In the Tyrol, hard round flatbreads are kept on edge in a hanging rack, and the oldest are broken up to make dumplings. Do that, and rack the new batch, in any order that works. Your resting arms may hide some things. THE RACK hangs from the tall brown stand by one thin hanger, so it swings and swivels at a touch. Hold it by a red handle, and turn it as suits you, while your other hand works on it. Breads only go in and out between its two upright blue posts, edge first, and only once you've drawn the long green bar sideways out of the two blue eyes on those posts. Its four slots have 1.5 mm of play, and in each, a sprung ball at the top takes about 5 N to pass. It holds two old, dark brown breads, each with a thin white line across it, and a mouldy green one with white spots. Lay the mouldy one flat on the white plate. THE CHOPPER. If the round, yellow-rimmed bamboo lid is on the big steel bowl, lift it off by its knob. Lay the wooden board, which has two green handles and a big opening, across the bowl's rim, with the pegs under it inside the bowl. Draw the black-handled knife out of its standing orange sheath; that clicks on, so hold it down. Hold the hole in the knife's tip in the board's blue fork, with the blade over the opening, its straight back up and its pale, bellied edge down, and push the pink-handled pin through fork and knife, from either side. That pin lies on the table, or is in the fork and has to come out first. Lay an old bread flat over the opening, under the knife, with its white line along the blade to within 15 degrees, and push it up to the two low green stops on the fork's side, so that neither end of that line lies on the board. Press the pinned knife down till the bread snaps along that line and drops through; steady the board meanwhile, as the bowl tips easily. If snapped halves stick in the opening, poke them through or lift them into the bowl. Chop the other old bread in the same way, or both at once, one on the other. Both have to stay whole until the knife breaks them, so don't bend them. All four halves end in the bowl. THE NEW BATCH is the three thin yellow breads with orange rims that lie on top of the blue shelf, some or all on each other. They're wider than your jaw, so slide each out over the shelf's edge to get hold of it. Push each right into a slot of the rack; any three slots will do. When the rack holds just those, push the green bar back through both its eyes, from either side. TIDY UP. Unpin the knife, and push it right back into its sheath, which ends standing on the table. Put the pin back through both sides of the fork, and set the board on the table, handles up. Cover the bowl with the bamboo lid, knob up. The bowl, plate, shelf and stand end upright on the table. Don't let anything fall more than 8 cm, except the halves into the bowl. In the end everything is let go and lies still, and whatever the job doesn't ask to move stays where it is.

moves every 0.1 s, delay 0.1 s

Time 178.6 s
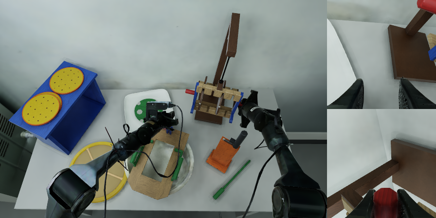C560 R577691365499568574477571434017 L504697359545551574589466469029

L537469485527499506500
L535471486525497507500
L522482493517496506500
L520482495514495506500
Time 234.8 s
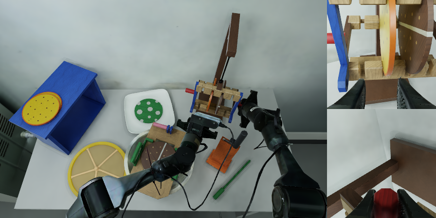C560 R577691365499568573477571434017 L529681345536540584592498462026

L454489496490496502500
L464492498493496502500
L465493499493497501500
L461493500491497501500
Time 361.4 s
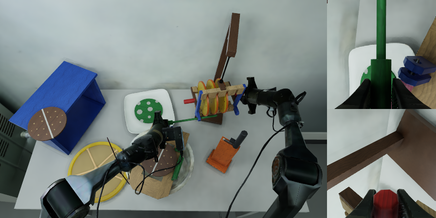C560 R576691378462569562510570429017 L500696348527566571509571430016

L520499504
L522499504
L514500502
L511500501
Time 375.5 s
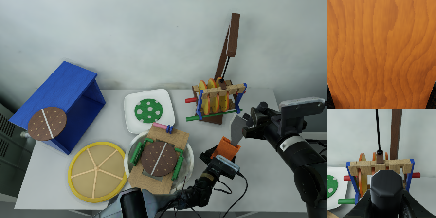C560 R559623320489544589599500512020 L557712322558526577580500440070

R500478498
R500479498503499500490
R500481498503499500490
R500483498503499499490
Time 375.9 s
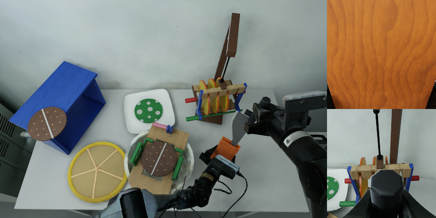C560 R559618320489544589599500512020 L557712322558526577580500440070

R500483498503499499490
R500483498
R500485499
R500489499
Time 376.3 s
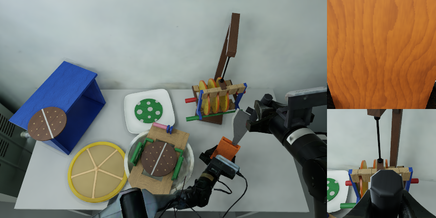C560 R559615320489544589599499513020 L557712322558526577580500440070

R500492498
R501493498
R501493498
R500492498
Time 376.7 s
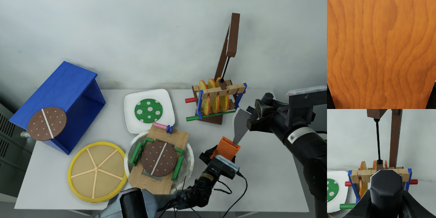C560 R560615320489544589599499513020 L557712322558526577580500440070

R499493498
R499495499
R499498499
hold
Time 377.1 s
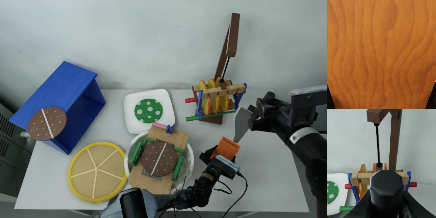C560 R560613320489542590599498513020 L557712322558526577580500440070

hold
R497499496501498497490 L500500500500500500525
R494499492502495493490 L500500500500500500525
R490500486503491488490 L493496489500501500520
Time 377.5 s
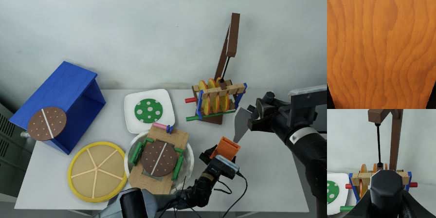C560 R558613320487542590599497516020 L557713322558526577580501440091

R490501480504489484490 L486492479
R489505478504487482490 L480482475497501496500
R489508478504487481490 L479472475494501493500
R488512479504486481490 L478464488489501489500
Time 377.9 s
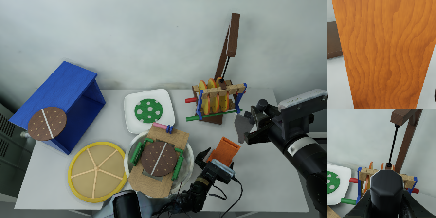C560 R553613313480540589593479530020 L550710316559529576579499439093

R488514479504486481490 L477461499485501486500
R487516481503485482490 L477467506482501485500
R487517482503485482490 L475473513481500484500
R486518483503484483490 L475481515480499485460
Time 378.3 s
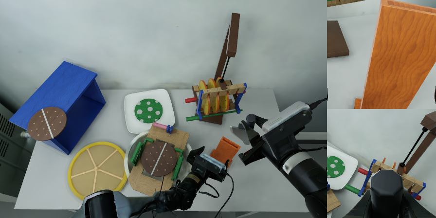C560 R546616306471542586580461545020 L542698317563533570577476441093

R486519483503484483490 L476486515480499485460
R485520485503483483490 L476490515479498486460
R485521486503483483490 L476492515479497486468
R484521487504483483490 L476494515479496488481
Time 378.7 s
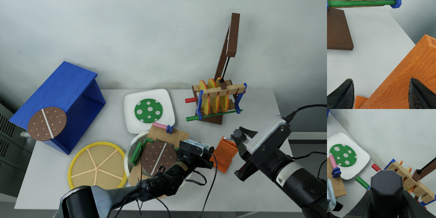C560 R540622301462545581562447558020 L534694322567539564574452452033

R482521486503483484490 L475495515479494489494
R481522488504483485490 L475496515479493490500
R482522490504484484490 L476497514478493491500
R480523491505483484490 L476498514478492492500
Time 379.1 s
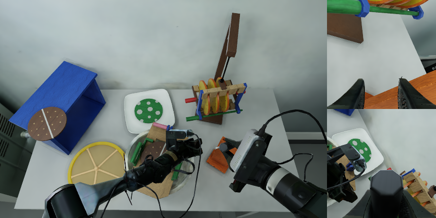C560 R533628297453550573539438568020 L525693328566547559571435471027

R478522492505483484490 L476498513478491493500
R475524494505483484490 L478495514479488495500
R483517497505489489490 L486493511486494494500
R480519499505489489490 L486494511487495494500
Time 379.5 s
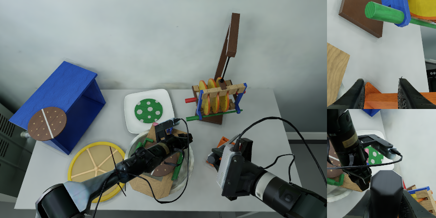C560 R526634293447554565516431571020 L518694332561558554571429496027

R475523499505488487490 L484494511485495493500
R468528498506485484490 L481494513482493492500
R476522500504489488490 L488492509487494493500
R476523500505490489490 L489493508488494494500
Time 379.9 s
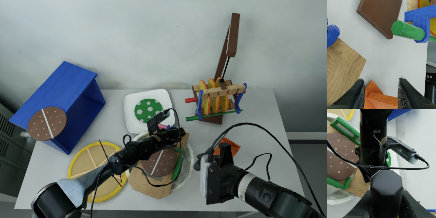C560 R517641291445560559496428570020 L511694335560564548566427514027

R472526499505489488490 L488494509487493495500
R473525498505490489490 L489494509488493496500
R472526499505490489490 L488495509487493497500
R470529499506490488490 L487497509487493497500
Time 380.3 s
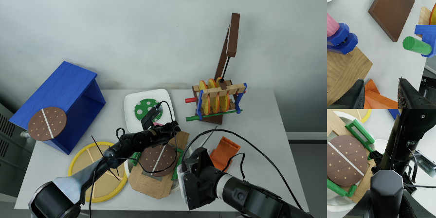C560 R508648291446564554481428567020 L508693338559568543562427529027

R469529499506489488490 L487499509487493498500
R468531498506490489490 L487501509486492498500
R468532498506490489490 L488503508486492498500
R468533498506490489490 L487504508485492499500
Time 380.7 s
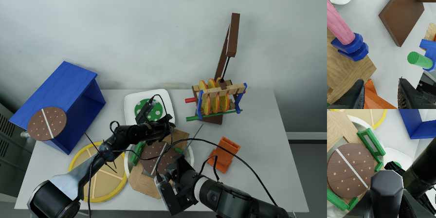C560 R497658289447568551465428561020 L503692340557573538557431545027

R479523500505493492490 L492503506490494499500
R479523500505493493490 L492503507490494499500
R477526500506493492490 L491504508489494499500
R472532499507491491490 L488504509487492499500
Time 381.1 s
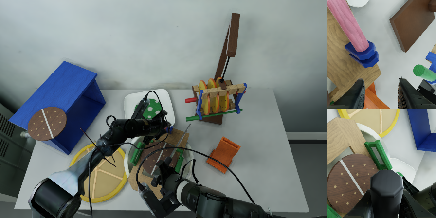C560 R488665289449571549455430555020 L499692342555576534553437556027

R481525500505494493490 L492504506490494499500
R483523500505495493490 L492504506489494499500
R484522500505495494490 L492504507489494500500
R483522501505495494490 L491505507488493500500
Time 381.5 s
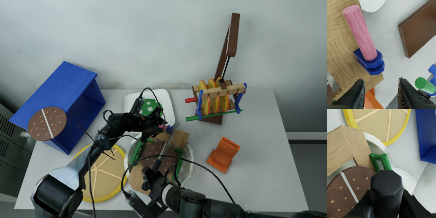C560 R481673288451573548446432549020 L496693344553580528549444567027

R485518501504496495490 L492505506490494500500
R492511501503498497490 L491506506489493499500
R497504502 L491506507488493499500
R500500502 L491507507487492499500
